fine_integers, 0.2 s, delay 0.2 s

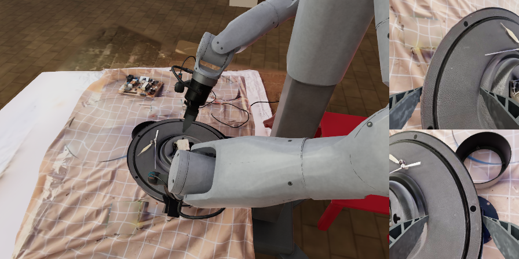R 314 9 122, 29 38 -88, 16 -92 -34, 76. L 289 254 123, 35 -36 -86, 4 -91 40, 77. Camera 148 642 752, 15 -69 -71, -98 -21 0
31414,944,12168,-27261,-1503,-4475,7577,28868,25402,12317,26919,1644,4805,7690

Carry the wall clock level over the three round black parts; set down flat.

31896,12059,11874,-26924,-2069,-4369,7464,28707,34310,11194,26740,2082,4824,7485
